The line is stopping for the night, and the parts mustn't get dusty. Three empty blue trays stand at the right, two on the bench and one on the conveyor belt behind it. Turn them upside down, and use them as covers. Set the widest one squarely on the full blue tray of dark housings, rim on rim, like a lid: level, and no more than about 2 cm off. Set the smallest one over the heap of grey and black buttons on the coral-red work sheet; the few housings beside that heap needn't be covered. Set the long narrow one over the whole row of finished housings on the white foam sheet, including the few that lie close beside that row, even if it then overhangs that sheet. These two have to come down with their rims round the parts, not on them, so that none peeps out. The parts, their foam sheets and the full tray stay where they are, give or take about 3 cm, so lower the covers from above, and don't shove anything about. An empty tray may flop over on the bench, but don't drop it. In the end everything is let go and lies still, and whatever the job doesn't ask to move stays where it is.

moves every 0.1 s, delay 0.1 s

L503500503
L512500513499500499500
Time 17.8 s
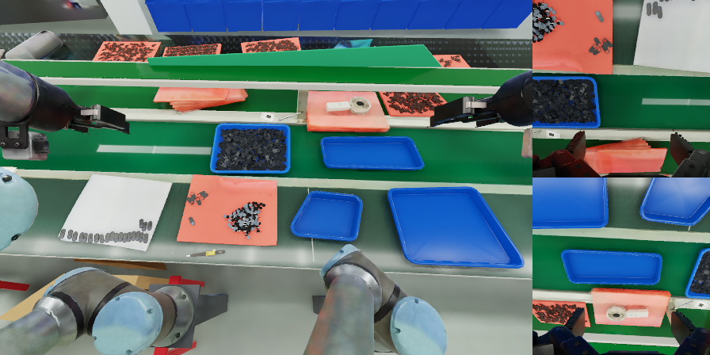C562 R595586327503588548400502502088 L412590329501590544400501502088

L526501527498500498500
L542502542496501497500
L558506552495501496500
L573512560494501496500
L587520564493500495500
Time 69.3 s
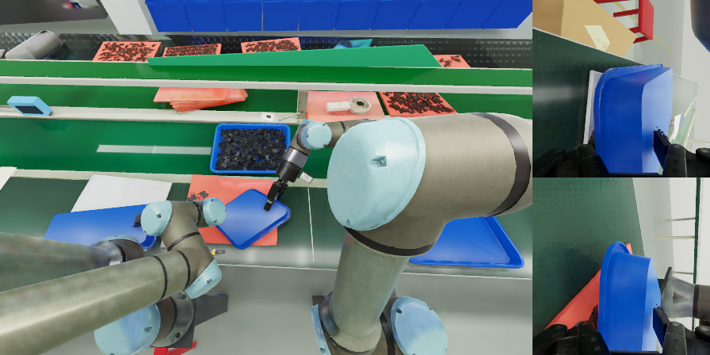C562 R499677313453550427475413457055 L393675299413550502450413499058

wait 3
R503500505 L506500500
R506500510 L512500500
R509500514 L518500500
R507500511 L514500500
R507500511 L514500501
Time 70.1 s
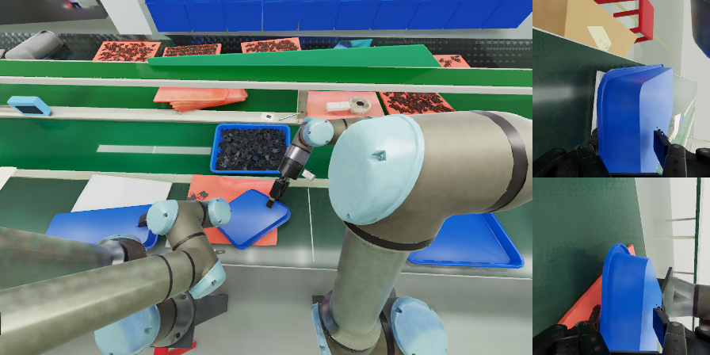C562 R501677317453550427475413457055 L398675299413550502450413499058

R507501512 L514500501
R508501514 L517500501
R506501511 L513500500
R506496503500500500518 L509495500500500500516
R506492496500500500518 L506489500500500500516
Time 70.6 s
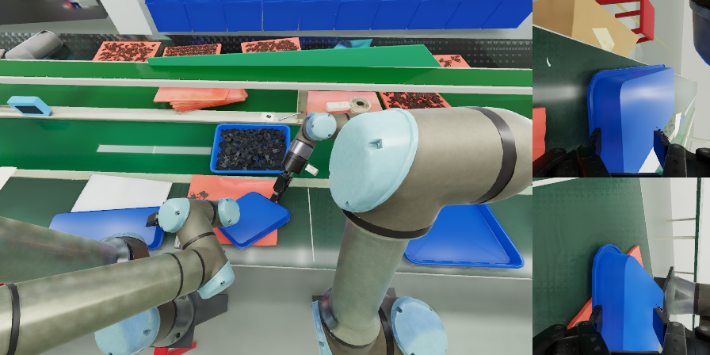C562 R504677321453550427475413457056 L403675299413550502450413499058

R506488493500500500518 L506484501500500500515
R506488493500500500505 L506484501
R506488492 L506484501
R507488492 L507485500
R506488492 L507484500
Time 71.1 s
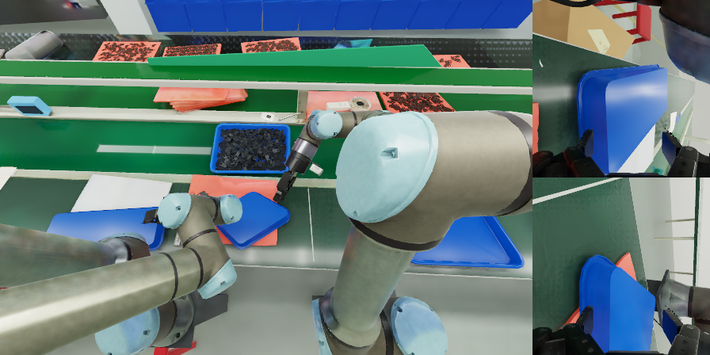C562 R507671318453550427475413457073 L406668299413549502451413499073

R504492495 L505490500
R504492495500500500515 L504490500500500499514
R505491494500500500515 L504489500500500499514
R507488492500500500514 L506484500500500499514
R507488492 L506484501
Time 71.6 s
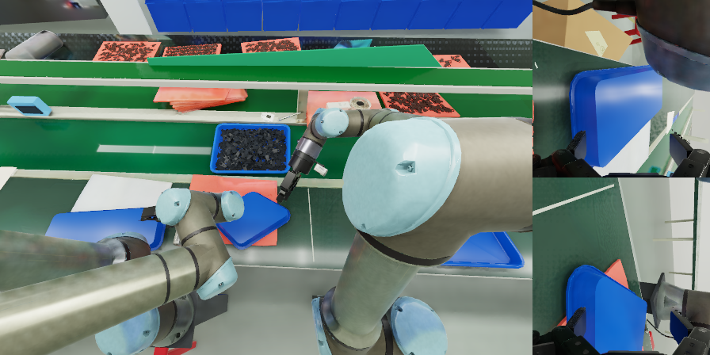C562 R510667315453550427475413457088 L407662299413550502450413499087

R507488493 L506484501
R506488493 L506484500
R506489492 L506484500
R504493495 L504490500
R502497497 L502495500
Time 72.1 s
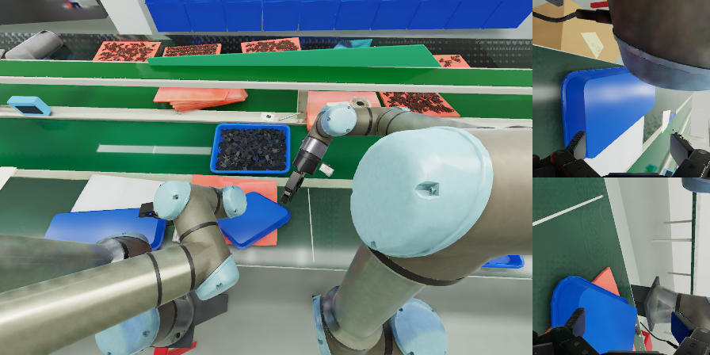C562 R512662312453550427475414457088 L410655299413550502450413499087

L501500500
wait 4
R503500501
R513503504503502498500
R528506508507505495500
R544510511512509491500
R557512512515513488500
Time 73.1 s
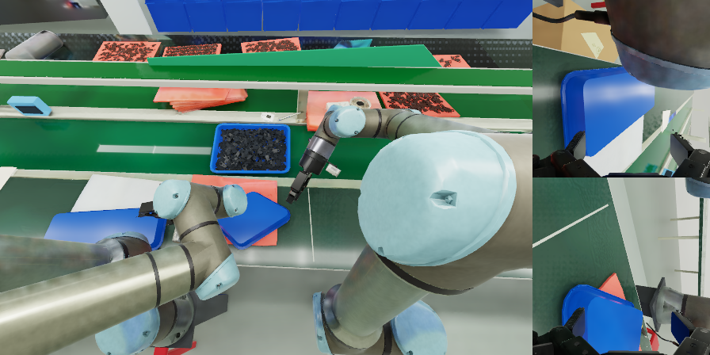C562 R521664314452558434468418452088 L410655299413550502450413499087

R568514512517516484500
R576515511518519481500
R584515508518522478500
R589514504519524476500
R591512498518526475500
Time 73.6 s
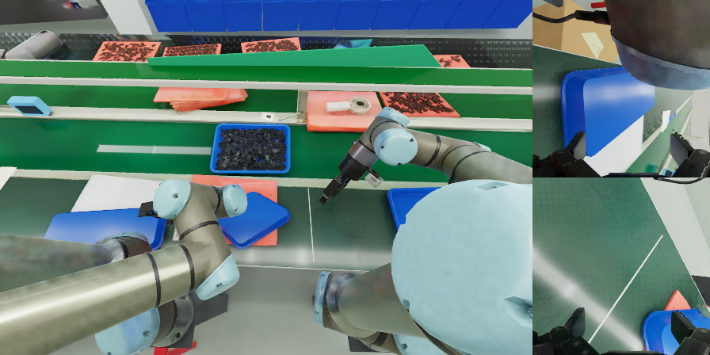C562 R556671318460586468432448448088 L410655299413550502450413499087

R590509492517528474500
R587506486515529474500
R581503480513529474500
R572501477511527476500
R561499475509525479500
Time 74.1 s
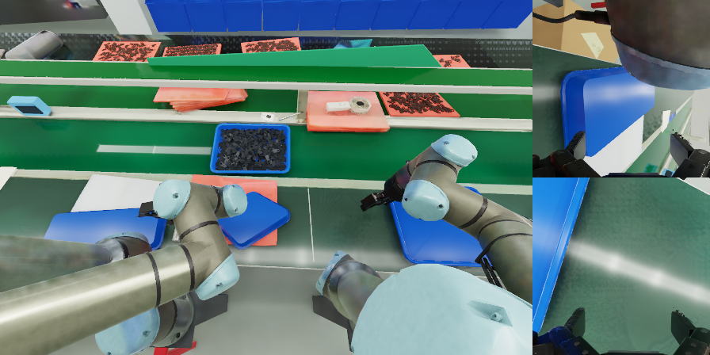C562 R594673311492600501403493479088 L410655299413550502450413499087

R548498477508520483500
R536498480506516487500
R522498487503510492500
R510499494501505496500
R502499499
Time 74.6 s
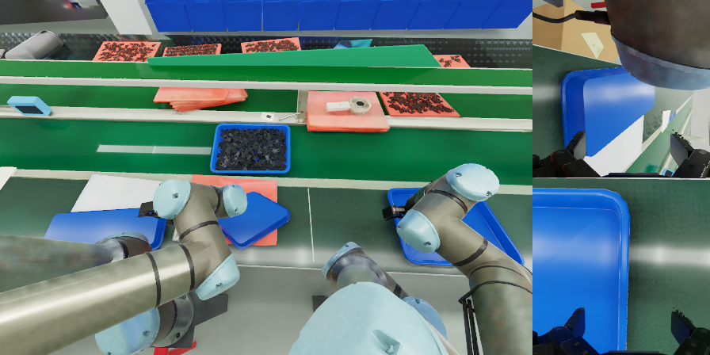C562 R609672303512599508401512501088 L410655299413550502450413499087

hold
hold
hold
R501506501500500500460 L499499501500500495500
R502512501500500500460 L497497502499500490500
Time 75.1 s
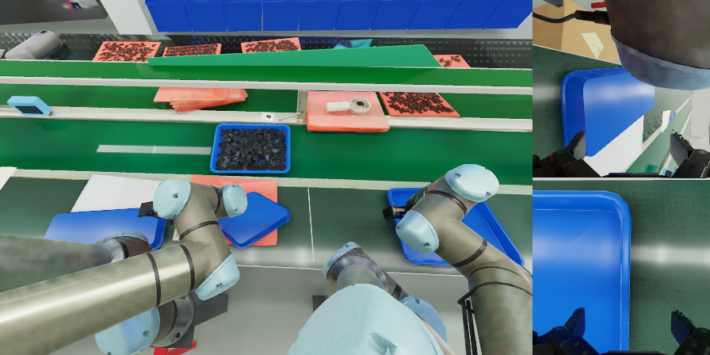C562 R609672303513599509401513502087 L410655299414551502449414499087

R502517501500500500460 L496497503499500486500
R501511501500500500468 L497498502499501490500
R501511501500500500483 L498498502499501490500
R502513501500500500491 L497498501498501489500
R502517501 L496497502498500486500
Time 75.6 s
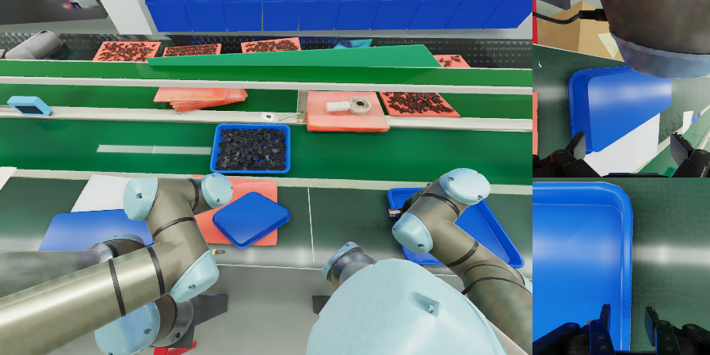C562 R610679304513599509401513502038 L409654300425566501434425501087

R501512501 L497498502499500491500
R501511501 L497498502499500491500
R501513501 L498498502499500489500
R502517501 L497497503498500485500
R501512501 L498498502499500490500
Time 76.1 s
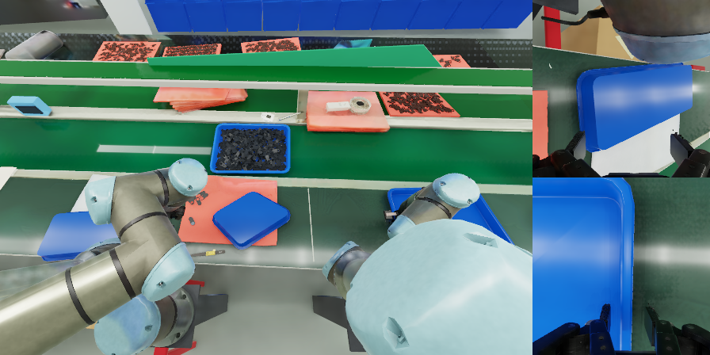C562 R610685305513599509401513502038 L408653301439579500421439503087

R501505500 L497497503498501488500
L496496503498501483500
R500499500500500500462 L494495504497501477500
R500499500500500500462 L495495504498500477500
R500499500500500500463 L496495504498500478495
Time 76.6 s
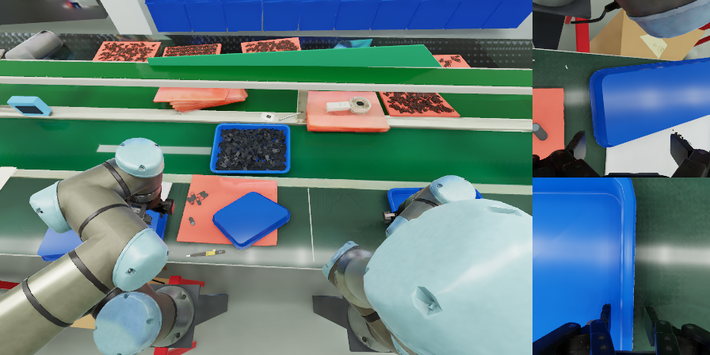C562 R611686304513599509401512502022 L406651303463593497407463505087

R500499500500500500478 L495494504498501478495
R500499500500500501486 L495494504497501478495
R500499500500500501486 L495494505497501478500
R500499500500500500486 L496494505497500478500
L495494505497501478500
